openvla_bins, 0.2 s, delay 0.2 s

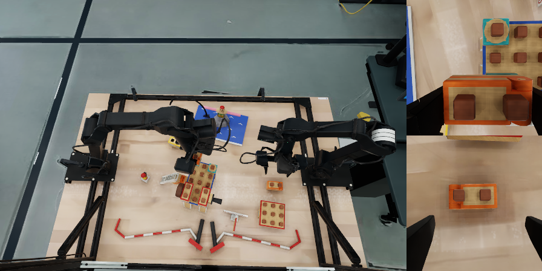R 293 148 975, -5 79 61, -99 -10 5, 79. L -23 69 874, 25 47 85, -28 87 -40, 63. Camera 1034, 0 -42 -91

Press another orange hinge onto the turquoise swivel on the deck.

130 130 130 127 127 127 254 128 129 130 128 128 128 72
